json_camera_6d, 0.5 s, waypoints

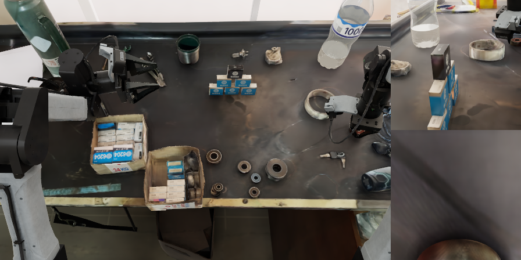R 456 -3 783, 19 54 82, 36 -81 46, 37. L -110 -140 723, 99 -15 5, 15 87 -47, 66. Camera 708, -3 -49 -87
{"right": {"position": [0.456, -0.003, 0.783], "rotation": [-0.912, -0.207, 0.355, 0.362, -0.813, 0.456], "gripper": 0.037}, "left": {"position": [-0.110, -0.140, 0.723], "rotation": [-0.027, -0.473, -0.881, 0.151, 0.869, -0.471], "gripper": 0.066}}

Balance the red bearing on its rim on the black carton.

{"right": {"position": [0.457, -0.007, 0.782], "rotation": [-0.912, -0.207, 0.354, 0.361, -0.814, 0.454], "gripper": 0.033}, "left": {"position": [-0.110, -0.140, 0.723], "rotation": [-0.027, -0.471, -0.882, 0.152, 0.870, -0.470], "gripper": 0.066}}
